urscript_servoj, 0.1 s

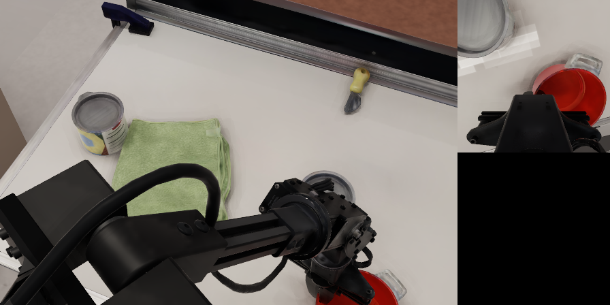R joints -29 7 38 -3 43 -11, 224 -138 39, 0 -7 -100, -28 -96 7, 4. Camera -4 -115 606, 52 20 -83, 35 -94 0
servoj([-0.4981, 0.1273, 0.6554, -0.0488, 0.7464, -0.1877])
rq_move(237)

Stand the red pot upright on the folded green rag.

servoj([-0.4916, 0.1222, 0.6545, -0.0448, 0.7547, -0.1860])
rq_move(255)
